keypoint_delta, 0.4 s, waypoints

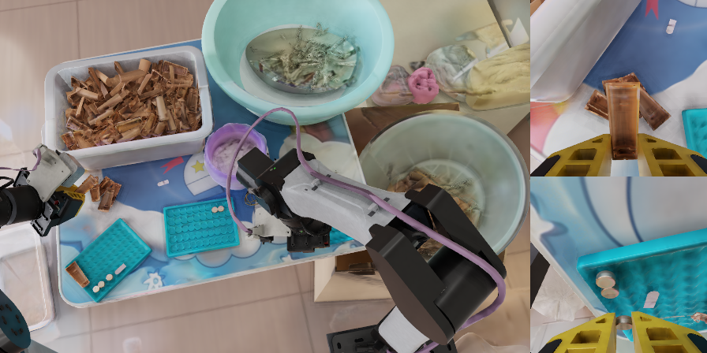R 94 820 232, 32 95 1, 2 -2 100, 10. L -338 789 293, 46 77 44, 69 -1 -72, 16. Camera 857, 0 92 38, 100 0 0

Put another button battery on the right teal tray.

R503513499506497481506499511 L500500500496500504504500496
